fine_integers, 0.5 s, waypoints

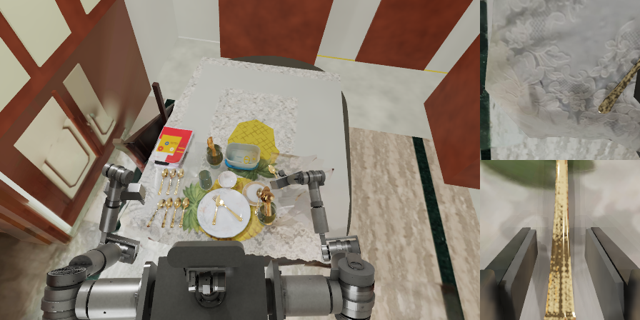R 615 -310 17, 45 18 -88, 37 -93 0, 25. L 458 404 98, 1 -2 -100, -5 -100 2, 80. Camera -110 -49 1316, 55 -4 -83, -2 -100 3
61490,-30974,1740,-29012,-5640,-7450,2496,45831,40405,9837,31171,-729,229,8000

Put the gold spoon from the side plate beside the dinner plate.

58555,-26293,8798,-31173,-1733,-2433,2421,45630,40603,9639,31169,-739,202,8000
